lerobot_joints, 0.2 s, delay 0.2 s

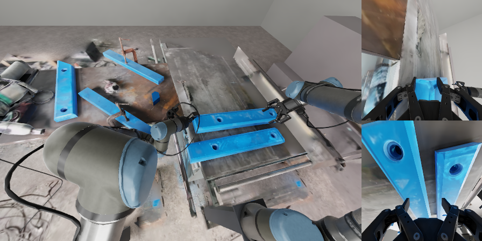R joints -119 -115 -97 -72 118 66, 480 -652 103, 4 50 -87, -99 13 3, 88. L joints -119 -144 -98 32 62 -62, 566 -227 53, 47 -78 -42, 2 -47 88, 59. Camera 151 8 705, 52 -18 -84, -19 -98 9
{"right_j1.pos": -119.2, "right_j2.pos": -115.1, "right_j3.pos": -97.0, "right_j4.pos": -71.5, "right_j5.pos": 118.5, "right_j6.pos": 65.7, "right_grip.pos": 100, "left_j1.pos": -118.7, "left_j2.pos": -144.1, "left_j3.pos": -97.8, "left_j4.pos": 32.0, "left_j5.pos": 62.2, "left_j6.pos": -62.4, "left_grip.pos": 68}

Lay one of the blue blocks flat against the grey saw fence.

{"right_j1.pos": -116.6, "right_j2.pos": -111.2, "right_j3.pos": -102.4, "right_j4.pos": -65.2, "right_j5.pos": 114.9, "right_j6.pos": 50.6, "right_grip.pos": 100, "left_j1.pos": -120.6, "left_j2.pos": -145.3, "left_j3.pos": -94.5, "left_j4.pos": 30.4, "left_j5.pos": 64.0, "left_j6.pos": -63.6, "left_grip.pos": 24}
